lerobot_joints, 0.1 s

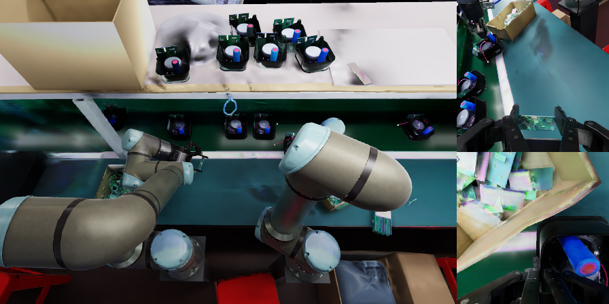R joints 60 -83 139 -165 -82 -24, 475 -305 55, 34 -2 -94, 7 100 0, 4. L joints 88 -95 144 -149 -133 -65, 345 170 129, 9 -69 -72, -84 34 -42, 56. Camera -126 37 1038, 50 2 -86, 2 -100 -2
{"right_j1.pos": 59.9, "right_j2.pos": -82.8, "right_j3.pos": 138.8, "right_j4.pos": -164.8, "right_j5.pos": -81.8, "right_j6.pos": -23.9, "right_grip.pos": 5, "left_j1.pos": 87.9, "left_j2.pos": -95.1, "left_j3.pos": 144.0, "left_j4.pos": -148.7, "left_j5.pos": -133.3, "left_j6.pos": -64.7, "left_grip.pos": 64}

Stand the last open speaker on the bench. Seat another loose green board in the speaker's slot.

{"right_j1.pos": 61.5, "right_j2.pos": -84.0, "right_j3.pos": 140.1, "right_j4.pos": -164.7, "right_j5.pos": -82.4, "right_j6.pos": -23.0, "right_grip.pos": 0, "left_j1.pos": 86.5, "left_j2.pos": -93.1, "left_j3.pos": 144.6, "left_j4.pos": -152.2, "left_j5.pos": -135.3, "left_j6.pos": -71.1, "left_grip.pos": 62}
